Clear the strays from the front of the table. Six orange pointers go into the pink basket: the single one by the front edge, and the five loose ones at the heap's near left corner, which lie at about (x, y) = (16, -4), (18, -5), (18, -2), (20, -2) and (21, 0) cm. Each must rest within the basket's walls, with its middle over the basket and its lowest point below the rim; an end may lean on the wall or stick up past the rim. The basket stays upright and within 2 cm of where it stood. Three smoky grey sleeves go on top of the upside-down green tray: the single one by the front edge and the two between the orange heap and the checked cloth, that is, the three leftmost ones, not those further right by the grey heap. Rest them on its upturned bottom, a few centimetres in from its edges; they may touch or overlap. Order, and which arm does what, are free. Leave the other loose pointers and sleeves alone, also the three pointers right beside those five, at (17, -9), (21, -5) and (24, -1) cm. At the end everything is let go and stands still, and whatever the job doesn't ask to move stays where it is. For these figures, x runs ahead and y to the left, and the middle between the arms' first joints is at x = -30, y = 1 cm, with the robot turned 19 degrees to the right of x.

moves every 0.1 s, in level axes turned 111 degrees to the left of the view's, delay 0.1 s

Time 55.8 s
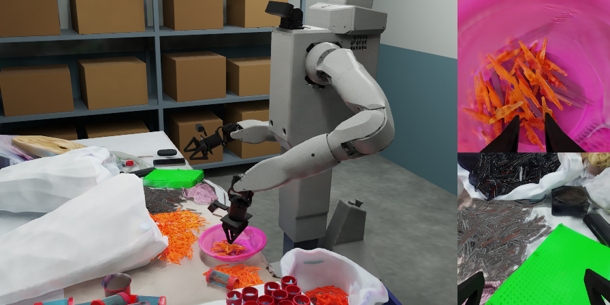C566 R578651323500537593600499500089e573639164 L431678324516598512563499422023e364573241

L499499501
L499499502
hold
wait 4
L507494500
L513489500500499500500
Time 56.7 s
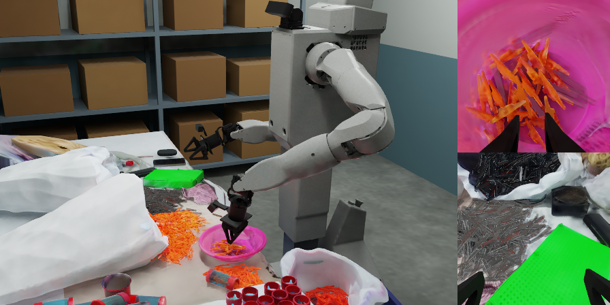C566 R578651323500537593600499500089e573639164 L430677324515598512563500422023e365574242

L533484502501498499500
L549484501
L567490499500499498505
L575496496499498498505
L577501496498499499505e527508550
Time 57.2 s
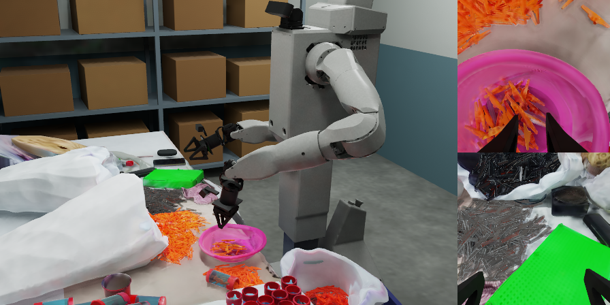C566 R578651323500537593600499500089e573639164 L452671325515598514567501426028e370577251

L577498504500498500500e533511553
L579499511e539521550
L582507507501499498500e544530545
L566520499e540530534
L552529493498499499500e535527525
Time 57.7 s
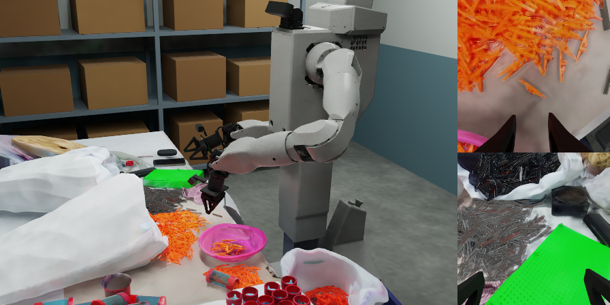C566 R578651323500537593600499500089e573639164 L482673329514598516570502428030e383584268

L530525494
L513517496
L500515499
L498515500
L500512498
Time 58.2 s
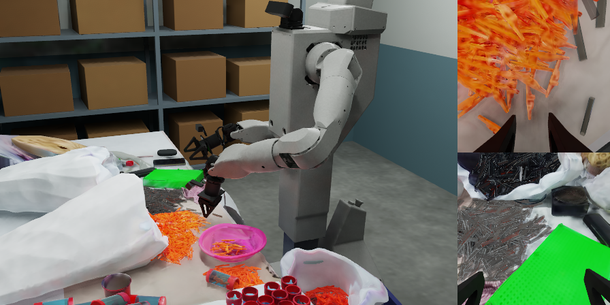C566 R578651323500537593600499500089e573639164 L489682328514598515570501429030e391591274

L503511496
L502509496
L502507498
L501504498
L501502498
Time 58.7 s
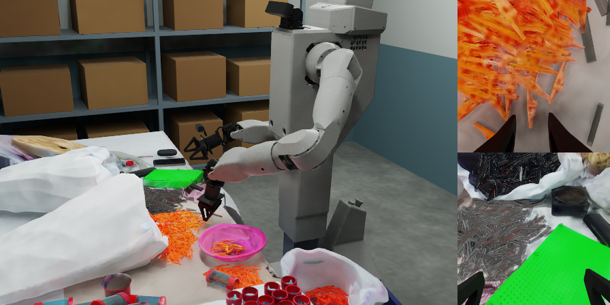C566 R578651323500537593600499500089e573639164 L489685328514598515570501429030e392592274

L502502497
L501502497
L501502498
L501502498
L501501498
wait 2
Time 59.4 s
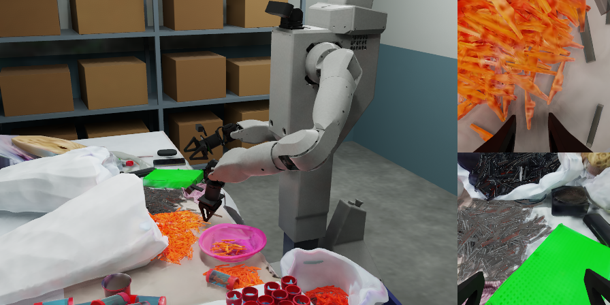C566 R578651323500537593600499500089e573639164 L490686327514598515570500429030e392592274

hold
L500503501
L500506503
L500507502
L500506500
L500505500
L500504500
L500503500500499500495
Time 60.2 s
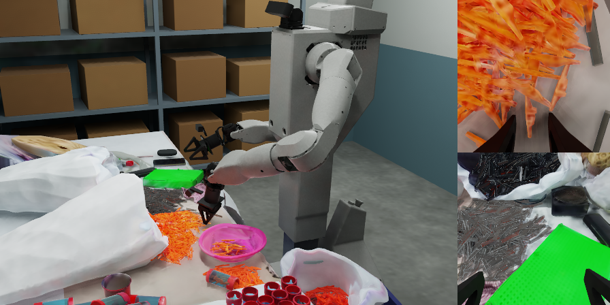C566 R578651323500537593600499500089e573639164 L490688328514598515570500429030e393593274

L501502500500499500495
L501502499500499500492
L501502499500500500492
L502502498499500499492
L503501497499500499492
